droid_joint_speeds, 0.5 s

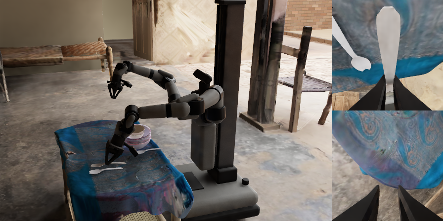R joints 20 106 61 -95 39 -43 -97, 474 -361 172, 27 27 -93, 66 64 38, 24. L joints -88 44 -71 -67 -75 -57 -21, 611 286 75, 48 12 -87, 5 99 16, 9. Torso joints 87. Base. Camera 784 1735 846, -28 -90 -34, -96 29 0

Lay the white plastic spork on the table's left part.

[0.00, 0.00, 0.00, 0.00, 0.00, 0.00, 0.00, 0.73, 0.13, 0.06, 0.00, 0.13, -0.12, 0.10, 0.07, 1.00, 0.000, 0.000, 0.000, 0.000]
